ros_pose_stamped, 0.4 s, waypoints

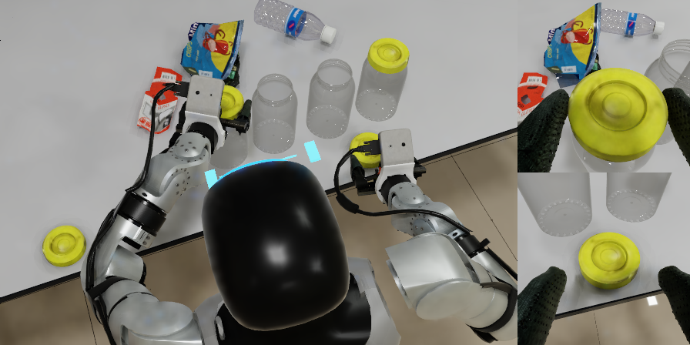R 301 -253 47, 86 -12 -50, -14 -99 0, 73. L 417 -15 140, 80 -44 -40, -48 -88 0, 69. Camera -213 107 967, 50 -15 -85, -28 -96 0
right_pose: {position: {x: 0.3008, y: -0.2526, z: 0.0474}, orientation: {x: 0.863, y: -0.063, z: 0.500, w: 0.035}}
right_gripper: {position: 0.0734}
left_pose: {position: {x: 0.4172, y: -0.0147, z: 0.1402}, orientation: {x: 0.809, y: -0.209, z: 0.532, w: 0.137}}
left_gripper: {position: 0.0686}

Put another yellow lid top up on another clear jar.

right_pose: {position: {x: 0.3265, y: -0.2567, z: 0.0175}, orientation: {x: 0.863, y: -0.063, z: 0.500, w: 0.035}}
right_gripper: {position: 0.0740}
left_pose: {position: {x: 0.4162, y: -0.0144, z: 0.1407}, orientation: {x: 0.812, y: -0.204, z: 0.529, w: 0.136}}
left_gripper: {position: 0.0740}
